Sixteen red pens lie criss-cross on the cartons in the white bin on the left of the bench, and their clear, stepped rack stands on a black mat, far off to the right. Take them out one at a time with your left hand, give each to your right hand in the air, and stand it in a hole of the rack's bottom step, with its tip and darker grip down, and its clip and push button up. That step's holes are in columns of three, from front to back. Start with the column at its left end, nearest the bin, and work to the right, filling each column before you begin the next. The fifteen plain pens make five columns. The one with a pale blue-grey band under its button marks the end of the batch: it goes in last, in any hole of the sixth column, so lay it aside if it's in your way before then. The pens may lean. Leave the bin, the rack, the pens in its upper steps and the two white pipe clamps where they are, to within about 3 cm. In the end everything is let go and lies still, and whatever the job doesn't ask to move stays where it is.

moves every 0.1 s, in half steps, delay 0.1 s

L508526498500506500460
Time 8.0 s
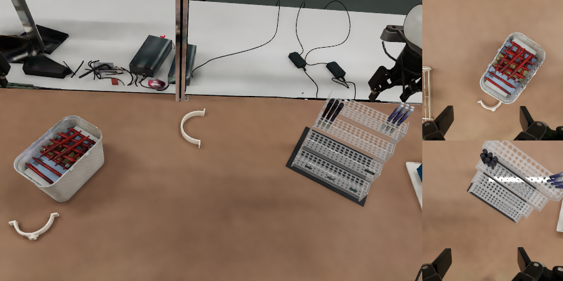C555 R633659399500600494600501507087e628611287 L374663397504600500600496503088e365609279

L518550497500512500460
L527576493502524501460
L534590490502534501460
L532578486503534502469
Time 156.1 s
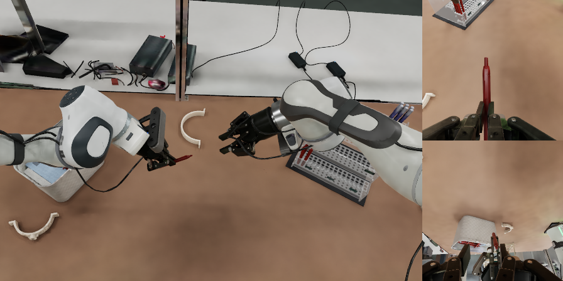C555 R521694381425566495504497400044e617610281 L491712377561579501501501400009e374618296

R447526484506498506500 L532498512498490492492
R455536494 L516500519498490492492
R458542500 L506504525499490495492
R460544501 L503504525499492495492
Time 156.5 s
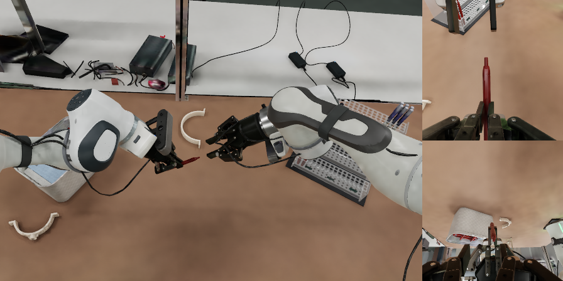C555 R513696378424564496505499400044e615610282 L495711375562578501501501400009e375619296

R467538504 L504504524499492495492
R472530509 L506504517499494495492
R475524511 L505502510498496496492
R474522512 L505500503
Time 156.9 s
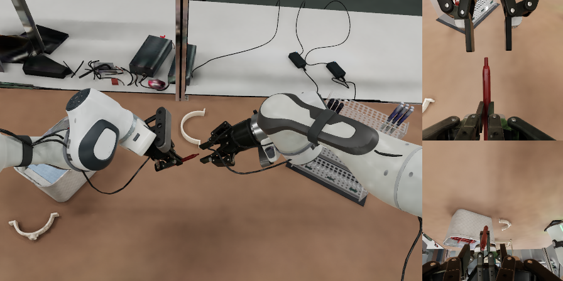C555 R510700377424565496505499400044e614611284 L495712378564577503504500400009e375619298

R474520512 L504498500
R473522514 L501496498
R473522514 L499496497
R476518513
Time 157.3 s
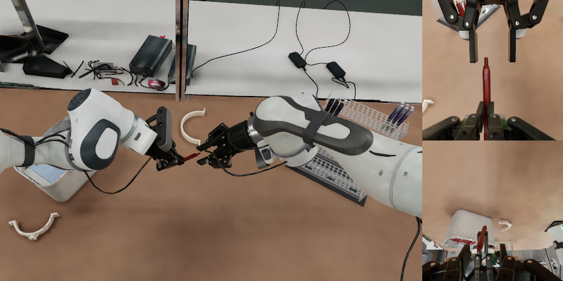C555 R508702377424565496505499400044e613612285 L496712378564577502505499400009e375620298

R480514514 L496498500
R485512514 L496500500
R486508515 L496500500
R487508513 L497500498
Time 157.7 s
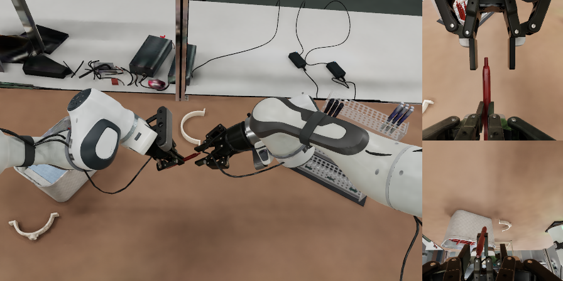C555 R507703377424565496505499400044e612612286 L496712378564577502505499400009e375620298

R490508513 L497500498
R492508509 L497500498
R499504506 L497500498
L497500498
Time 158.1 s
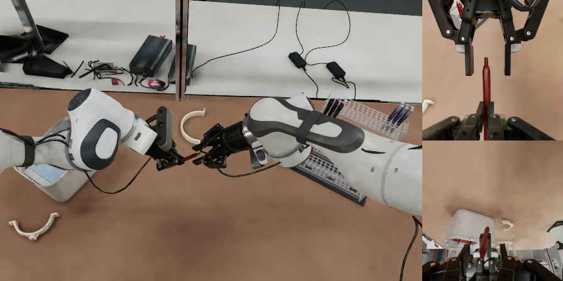C555 R505704378423564496505500400044e612613288 L496712378564577503505499400009e375620298

R504496500 L497500498
R504496498 L497500498
R502496497 L497500498
R503498495 L497500498
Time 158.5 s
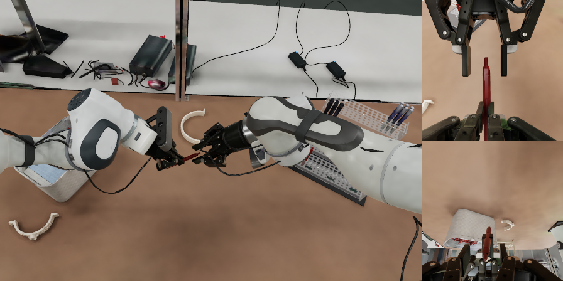C555 R505704379423564496504500400044e612613288 L496712378564577503505499400009e375620298

R503498495 L497500498
R503498495 L497500498
R503498495 L497500498
R503498495 L497502498
R502498497 L497502498
R502498497 L497502498
R502498497 L498502496
R502498497
R502498497
R502498497
R502498497
R503498495
R503498495500500500460
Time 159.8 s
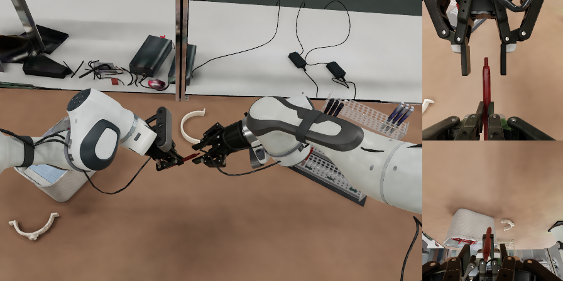C555 R505704379423564496504500400044e612613288 L495711378564577503505500400009e375620298

R503500495500500500460
R503502495500500500460
R503504495498500499475
R504502498500500500489
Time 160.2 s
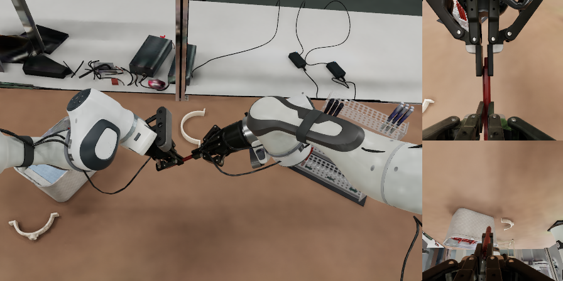C555 R505703379423564496505500400009e612613288 L495711378564577503505500400009e375620298

R503502499501500498491
R503502499501500498491
R503502499501500498491
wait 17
L499500502501498498517
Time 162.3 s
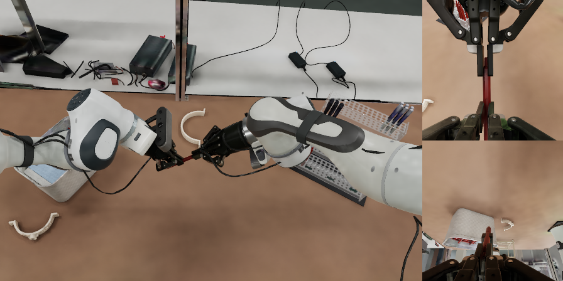C555 R505703378423564497504500400009e612613288 L495711378564577502504499400009e375619298

L499500502501498498517
L486488503501498498517
L475478499500500500507
R520480505 L456474495
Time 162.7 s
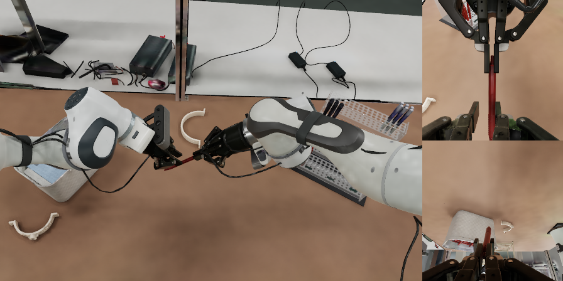C555 R506705378424565497505500400009e612613287 L493710380565576504507499400025e374619297

R546464509 L438474491501506503500
R573460514496502495491 L428486492503508507500
R591462512492504490491 L425494492504508509500
R595468513489508484491 L431502491504508512500
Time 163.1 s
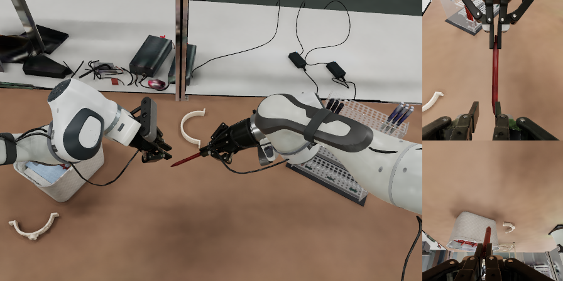C555 R513702381425566498504501400009e614612285 L485706382565576504506500400025e371616294

R565476504488506488491 L457504486502508508500
R561484504486508485491 L459506487503510511500
R566488507485512479491 L457506490503510514500
R574490512485514475491 L446508496503512514500
